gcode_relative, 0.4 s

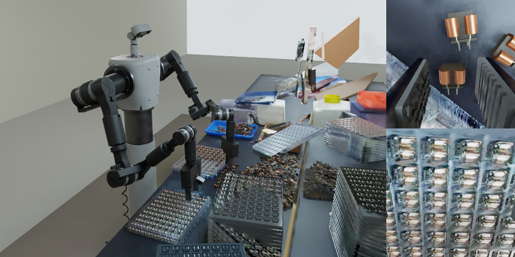R 490 -439 97, 4 -1 -100, 0 -100 1, 80. L 535 26 35, 0 -1 -100, 63 -77 0, 29. Camera 945 -1677 874, -32 88 -34, 94 34 0

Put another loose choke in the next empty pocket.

T2 G91 G1 X1.0 Y-1.1 Z-1.3 A0.0 B0.0 C0.0 S27.0
